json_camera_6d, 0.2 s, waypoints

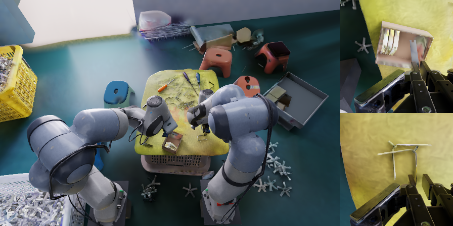R 231 129 1285, 10 70 70, -9 -70 71, 18. L -2 107 1144, 18 46 87, 15 -89 44, 10. Camera 1188, 0 -52 -85
{"right": {"position": [0.231, 0.129, 1.285], "rotation": [-0.990, 0.139, 0.006, -0.093, -0.698, 0.710], "gripper": 0.018}, "left": {"position": [-0.002, 0.107, 1.144], "rotation": [-0.972, -0.047, 0.230, 0.147, -0.888, 0.437], "gripper": 0.010}}

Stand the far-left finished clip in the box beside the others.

{"right": {"position": [0.227, 0.135, 1.289], "rotation": [-0.992, 0.126, -0.016, -0.101, -0.702, 0.705], "gripper": 0.019}, "left": {"position": [-0.002, 0.107, 1.144], "rotation": [-0.972, -0.049, 0.232, 0.148, -0.888, 0.435], "gripper": 0.007}}
